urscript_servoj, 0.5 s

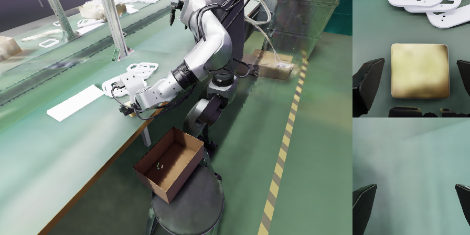R joints -53 -83 35 -28 40 37 61, 227 -121 100, 2 53 -85, 100 -5 -1, 81. L joints 55 49 35 4 -46 -12 -53, 88 355 23, 72 -26 -65, -34 -94 -1, 81. Camera -294 632 424, 41 -54 -73, -82 -57 -4
servoj([-0.9255, -1.4432, 0.6119, -0.4872, 0.7037, 0.6463, 1.0647]) # right
rq_move(2) # right
servoj([0.9536, 0.8638, 0.6127, 0.0696, -0.7984, -0.2104, -0.9182]) # left
rq_move(2) # left

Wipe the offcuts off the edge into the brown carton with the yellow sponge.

rq_move(0) # right
servoj([1.1224, 0.8775, 0.8624, -0.0669, -1.0375, -0.1323, -0.9971]) # left
rq_move(1) # left
